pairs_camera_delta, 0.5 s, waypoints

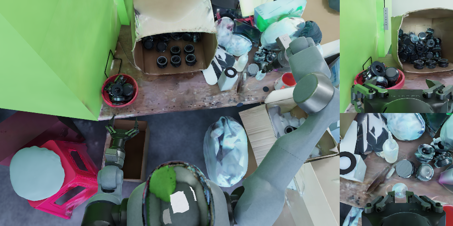R 465 -206 1236, -10 11 99, 91 -39 13, 22. L -205 13 1165, 11 -83 55, 99 10 -4, 103. Camera 1257, -1 -33 -94

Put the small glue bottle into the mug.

R: position x=+53 y=-11 z=-53 rotation rx=-0.2 ry=+0.1 rz=-0.1 grip=-22
